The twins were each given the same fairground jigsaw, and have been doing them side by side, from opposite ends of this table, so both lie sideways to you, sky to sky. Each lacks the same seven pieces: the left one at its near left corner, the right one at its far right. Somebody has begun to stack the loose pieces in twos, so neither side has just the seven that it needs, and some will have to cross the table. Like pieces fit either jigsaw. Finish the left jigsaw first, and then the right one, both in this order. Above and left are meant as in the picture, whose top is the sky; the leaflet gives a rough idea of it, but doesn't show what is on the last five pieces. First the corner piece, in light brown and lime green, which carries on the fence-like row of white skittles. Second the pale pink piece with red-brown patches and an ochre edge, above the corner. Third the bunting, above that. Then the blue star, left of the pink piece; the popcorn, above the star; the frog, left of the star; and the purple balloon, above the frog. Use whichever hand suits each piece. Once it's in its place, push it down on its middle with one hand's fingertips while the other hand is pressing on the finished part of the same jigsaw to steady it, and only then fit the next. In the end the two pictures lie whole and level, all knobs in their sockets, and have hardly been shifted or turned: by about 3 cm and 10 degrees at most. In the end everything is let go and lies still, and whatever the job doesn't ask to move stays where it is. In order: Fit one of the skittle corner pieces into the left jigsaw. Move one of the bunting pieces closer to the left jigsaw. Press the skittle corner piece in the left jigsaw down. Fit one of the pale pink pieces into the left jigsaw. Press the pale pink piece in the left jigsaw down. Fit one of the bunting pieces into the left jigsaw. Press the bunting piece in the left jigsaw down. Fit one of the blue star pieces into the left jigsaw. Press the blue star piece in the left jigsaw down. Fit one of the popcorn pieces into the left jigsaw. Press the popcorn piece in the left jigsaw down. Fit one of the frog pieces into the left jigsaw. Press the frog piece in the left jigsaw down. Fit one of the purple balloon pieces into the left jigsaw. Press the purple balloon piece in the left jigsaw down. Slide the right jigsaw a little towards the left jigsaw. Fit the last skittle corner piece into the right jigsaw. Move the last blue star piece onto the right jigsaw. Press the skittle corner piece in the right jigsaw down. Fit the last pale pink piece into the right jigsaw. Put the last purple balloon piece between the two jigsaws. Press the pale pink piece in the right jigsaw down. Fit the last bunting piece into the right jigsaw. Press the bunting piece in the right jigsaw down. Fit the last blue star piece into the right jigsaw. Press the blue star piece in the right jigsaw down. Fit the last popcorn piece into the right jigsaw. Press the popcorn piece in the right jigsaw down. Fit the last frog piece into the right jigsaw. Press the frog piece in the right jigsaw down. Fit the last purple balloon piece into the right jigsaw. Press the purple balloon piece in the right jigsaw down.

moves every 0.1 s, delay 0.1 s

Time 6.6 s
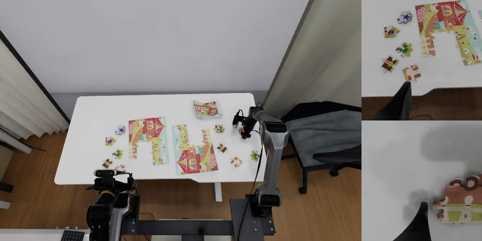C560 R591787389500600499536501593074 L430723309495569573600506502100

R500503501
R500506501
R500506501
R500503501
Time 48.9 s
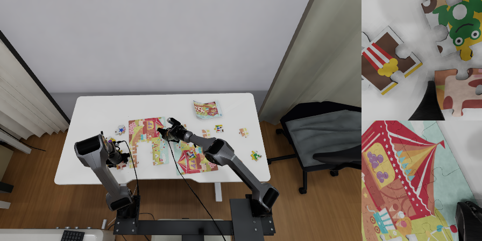C560 R467787384462587532581548466000 L409788343498600501594502533052

R503510496 L501501496499499500495
R503510496 L501501496499499499495
R503510496 L501501497499499499495
R503510496 L501501498499500500495
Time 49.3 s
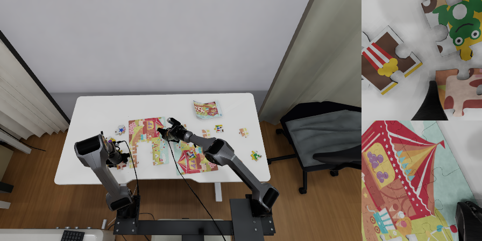C560 R467787384462587532581548466000 L409788343498600501594502533051

R503510496 L501501498499500500508
R503510496 L501501498
R503510496
R503510496
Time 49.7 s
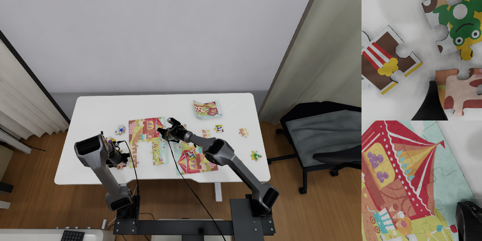C560 R467787384462587532581548466000 L409788343498600501594502534051

R503510496
R503510496
R503510496
R503510496
R503510496
R503510496
R503510496
R503510496
R503510496
R503510496 L499492500
R503510496 L499484501501500500500
R503510496 L504482502501493500500
R503510496 L507482507502485501500
R503510496 L510485511502479501500
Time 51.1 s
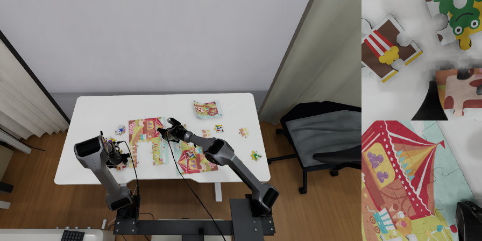C560 R467787384462587532581548466000 L410786341499600499593502538051

R503510496 L513488512502477501500
R503510496 L514489513503477501500
R503510496 L513489515504476501500
R503510496 L513490516504476501500
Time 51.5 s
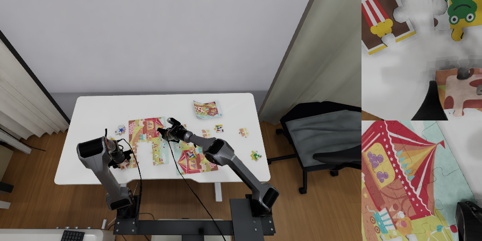C560 R467787384462587532581548466000 L414784343499600497580503560051

R503510496 L514491516504476501500
R503510496 L514491516504476501500
R503510496 L514491518504476501500
R503510496 L514492518504476501500
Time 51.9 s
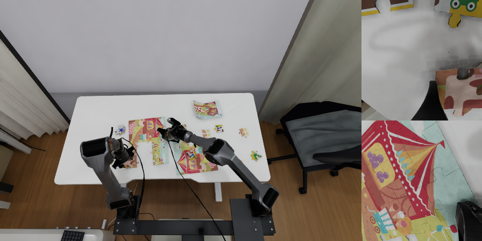C560 R467787384462587532581548466000 L420784345498600496558504581051

R503510496 L515492517504476501500
R503510496 L516494516504477500500
R503510496 L516495515504477500500
R503510496 L516496514503477500500
